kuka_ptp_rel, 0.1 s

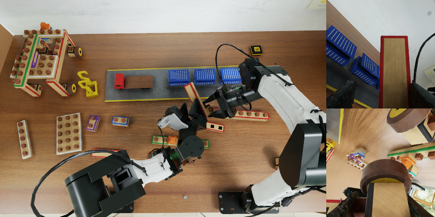R joints 2 105 75 -66 -51 51, 306 -105 140, -10 77 -63, -81 -43 -40, 42. L joints -63 103 37 59 -54 -57, 311 -48 169, 99 -14 -8, -3 -63 77, 53. Camera 60 36 785, 36 1 -93, 0 -100 -1

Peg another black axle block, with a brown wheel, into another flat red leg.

R: PTP_REL {A1 0.01, A2 -0.06, A3 -0.14, A4 0.32, A5 0.16, A6 0.51}
R: GRIP(0.0)
L: PTP_REL {A1 0.39, A2 0.41, A3 0.28, A4 0.53, A5 0.32, A6 0.33}
L: GRIP(53.4)
